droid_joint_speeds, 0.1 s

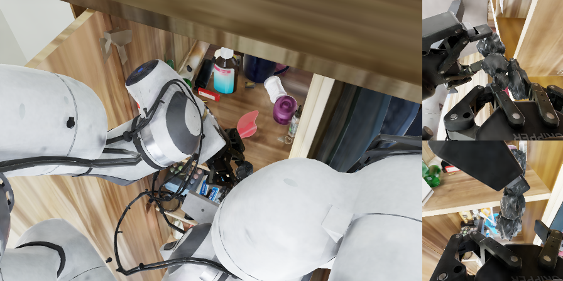R joints 93 5 -24 -158 -93 122 -11, 308 58 -3, 89 -11 -45, -20 -97 -16, 88. L joints -37 -25 21 -164 -42 144 113, 339 39 64, 1 -54 -84, 99 -10 7, 43. Camera -105 6 835, 56 13 -82, 22 -98 0

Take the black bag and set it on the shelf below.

[-0.02, 0.00, 0.02, 0.00, 0.00, 0.00, 0.00, 0.00, 0.00, 0.00, 0.00, 0.00, 0.00, 0.00, 0.00, 0.94]
